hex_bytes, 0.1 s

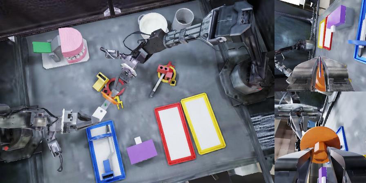R -91 779 187, -59 13 -79, -6 98 20, 22. L -142 739 82, 95 31 -3, -31 93 -19, 2. Camera 887, 0 97 24, 100 1 0

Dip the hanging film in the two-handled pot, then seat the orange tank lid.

7F480A8247FD8137ECFFF7FE808802800800800FFF
